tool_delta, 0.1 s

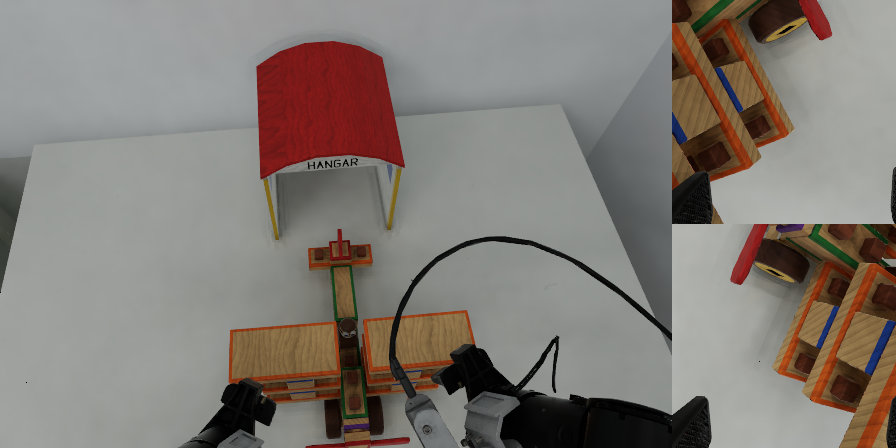R 136 588 119, -29 90 31, -47 -42 77, 74. L -95 606 93, 19 90 39, -36 43 -83, 74. Camera 772, 0 86 51, 100 0 0

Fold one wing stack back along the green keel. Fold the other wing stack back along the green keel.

R497505505492497492501 L501489504505499502501
